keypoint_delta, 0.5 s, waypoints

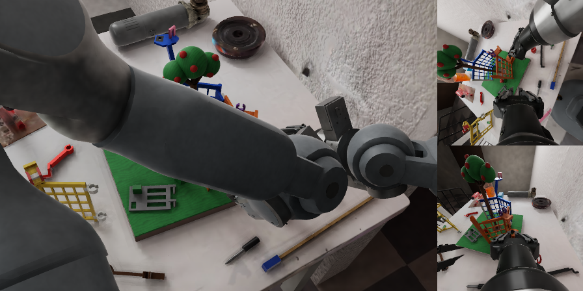R 129 718 534, -50 65 57, 79 7 61, 13. L 66 691 395, -18 88 44, 70 43 -57, 16. Camera 845, 6 81 58, 100 -8 0

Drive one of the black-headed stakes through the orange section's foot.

R497510504509501508489499492 L500500500503502498497498503
